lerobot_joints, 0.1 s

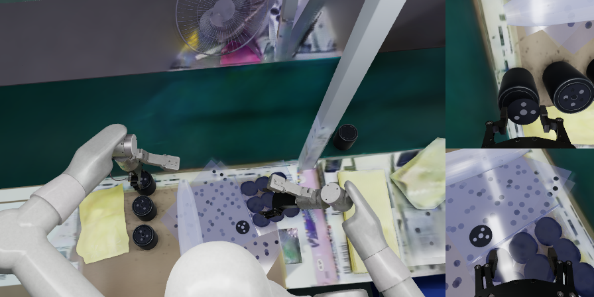R joints -3 48 -15 -105 11 23 57, 360 -149 79, 22 70 -68, 95 -30 0, 70. L joints -98 39 121 -80 -26 27 -63, 465 247 117, 0 -1 -100, -100 9 0, 45. Camera 33 -3 1293, 40 -2 -92, -9 -100 -2
{"right_j1.pos": -2.5, "right_j2.pos": 47.8, "right_j3.pos": -14.9, "right_j4.pos": -105.3, "right_j5.pos": 11.1, "right_j6.pos": 23.1, "right_j7.pos": 57.4, "right_grip.pos": 99, "left_j1.pos": -98.2, "left_j2.pos": 39.2, "left_j3.pos": 120.7, "left_j4.pos": -80.1, "left_j5.pos": -25.5, "left_j6.pos": 26.6, "left_j7.pos": -62.8, "left_grip.pos": 64}

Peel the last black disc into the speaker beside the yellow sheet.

{"right_j1.pos": -2.7, "right_j2.pos": 48.2, "right_j3.pos": -14.5, "right_j4.pos": -105.8, "right_j5.pos": 11.4, "right_j6.pos": 23.2, "right_j7.pos": 57.7, "right_grip.pos": 100, "left_j1.pos": -99.4, "left_j2.pos": 38.9, "left_j3.pos": 122.4, "left_j4.pos": -79.6, "left_j5.pos": -27.0, "left_j6.pos": 26.3, "left_j7.pos": -62.0, "left_grip.pos": 55}
